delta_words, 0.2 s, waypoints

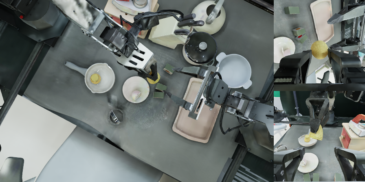R 101 545 52, -87 31 38, 39 -1 92, 60. L 40 535 70, 60 70 -38, 56 -71 -42, 29. Camera 725, 0 100 5, 100 0 0

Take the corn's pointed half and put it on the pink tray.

R left 11 up 5 away 2 tipleft 1 L right 16 up 3 near 3 tipnear 2 ccw 1 tipright 1 close 14
